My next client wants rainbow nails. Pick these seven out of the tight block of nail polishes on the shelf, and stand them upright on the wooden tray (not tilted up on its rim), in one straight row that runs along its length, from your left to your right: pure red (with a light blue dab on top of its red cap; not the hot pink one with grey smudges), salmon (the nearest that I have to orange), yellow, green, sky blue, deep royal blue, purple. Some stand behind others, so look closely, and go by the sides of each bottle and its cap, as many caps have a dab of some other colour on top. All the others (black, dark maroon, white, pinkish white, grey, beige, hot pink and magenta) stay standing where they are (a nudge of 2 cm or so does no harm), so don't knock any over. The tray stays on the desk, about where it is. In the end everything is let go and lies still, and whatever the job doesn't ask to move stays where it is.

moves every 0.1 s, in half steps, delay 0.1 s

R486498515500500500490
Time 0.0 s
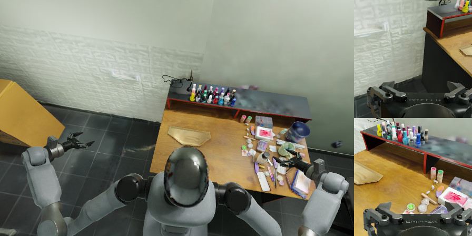C559 R658765350464558573590502544103e631736227 L371764371545559567584500445102e383734245

R472494529500500500490
R443490557500498500484
R426486574500498500489e520474514
R411484584500496500484e527468522
R410490583499496498488
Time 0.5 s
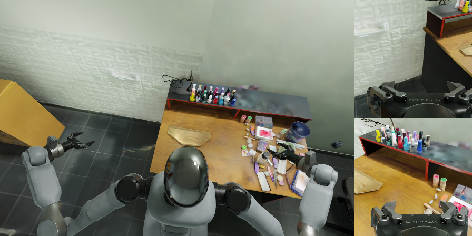C559 R646762365465558574591502542082e635733231 L371764371545559567584500445102e383734245

R408488587500496500483
R407486588500498500488
R407484588499498498483e540464555
R406484586499498498488e541452563
R409488584497504497483
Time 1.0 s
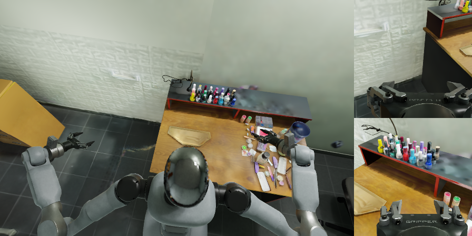C559 R625758387465558574591502542058e643727244 L371764371545559567584500445102e383734245

R410490583497510497489
R406488584497512497484
R407490582495516497489
R407488582493516495492
R404488582493514495500
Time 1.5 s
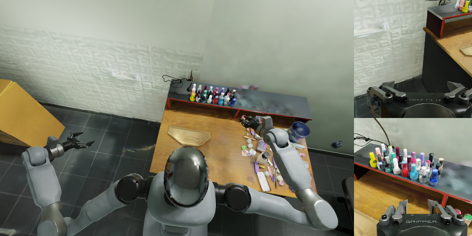C559 R605755409478561576596502526038e651715266 L371764371545559567584500445102e383734245

R412488578496512495500
R419486575499510496500
R446490554499506498500
R465492536
R492494518
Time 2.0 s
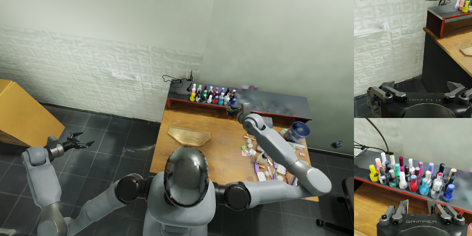C559 R589753424485563576598500519038e652708292 L371764371545559567584500445102e383734245

R497496508
hold
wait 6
R495510515497506500500
R489518533494510500500
R479530549487516498500
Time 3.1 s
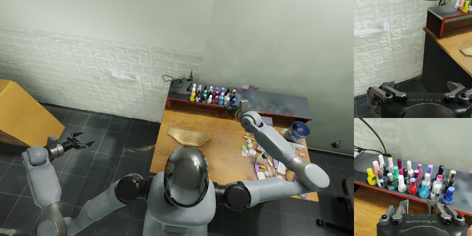C559 R587753428488564576599501515038e649706301 L371764371545559567584500445102e383734245

R481538561483524499500
R474538565480526499500e447452619
R478538564480526499500e437448614
R482534571485522497500
R481536577487520498500
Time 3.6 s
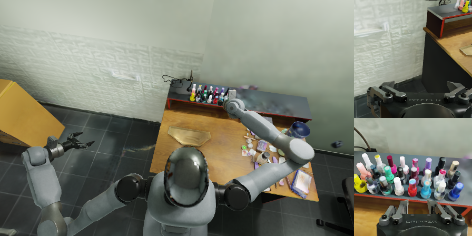C559 R581762444504576565600501493038e639699324 L371764371545559567584500445102e383734245

R487532559493512498500
R490524540
R500512518e483486514
R501506504e491484505
R504498502
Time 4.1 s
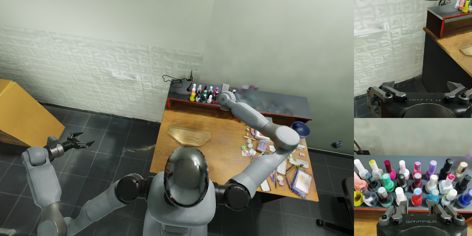C559 R579767452508578563599500488038e630697336 L371764371545559567584500445102e383734245

hold
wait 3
R502512509
R503526519
R506544529
R509554538
